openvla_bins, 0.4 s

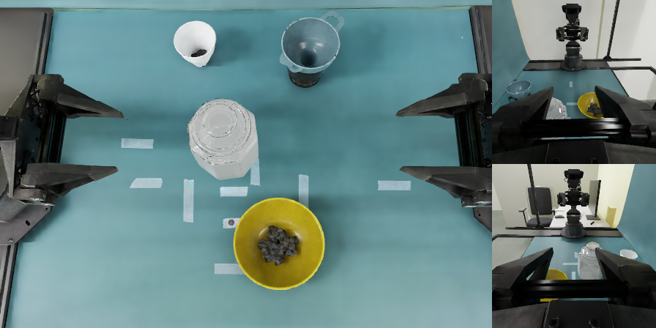R 190 -27 508, -100 0 6, 1 -97 25, 62. L -162 -27 517, 100 2 1, -2 96 -29, 62. Camera 779, -4 -28 -96

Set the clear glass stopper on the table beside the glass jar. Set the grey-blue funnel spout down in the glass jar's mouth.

114 111 144 142 160 135 139 143 126 135 129 102 134 255
